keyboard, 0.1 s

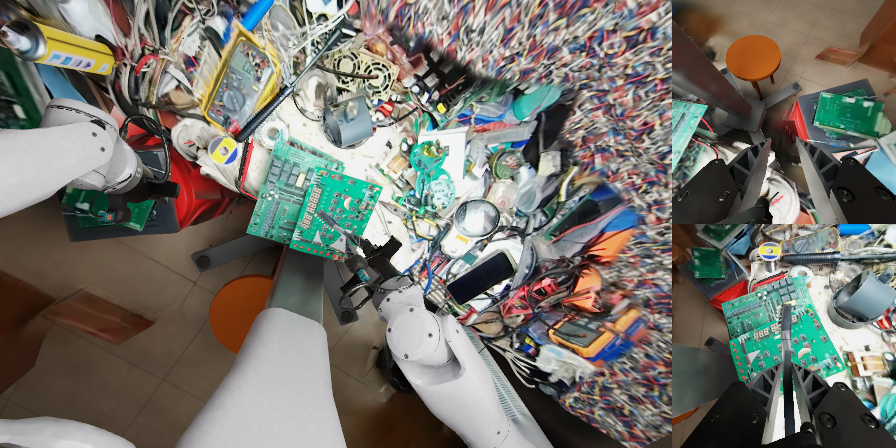R 44 636 -239, -38 86 33, 67 1 74, 9. L -341 659 -150, -7 88 -47, -98 1 17, 30. Camera 770, 2 95 -31, 100 -2 0

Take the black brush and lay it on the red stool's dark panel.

R> a17 r1 w12 q3 x9 L> d21 r10 s1 k1 q8
